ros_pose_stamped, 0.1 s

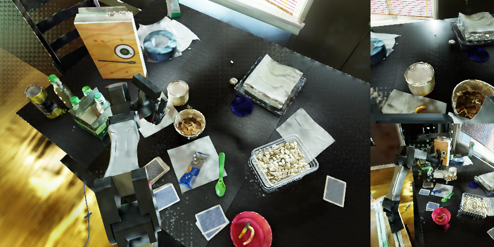R 550 234 113, 83 -34 -44, -40 -92 -5, 51. Camera 148 1 805, 46 17 -87, 31 -95 -1
pose: {position: {x: 0.5505, y: 0.2337, z: 0.1133}, orientation: {x: 0.828, y: -0.185, z: 0.523, w: 0.087}}
gripper: {position: 0.0506}

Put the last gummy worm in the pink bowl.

pose: {position: {x: 0.5675, y: 0.2549, z: 0.0847}, orientation: {x: 0.827, y: -0.184, z: 0.519, w: 0.112}}
gripper: {position: 0.0514}
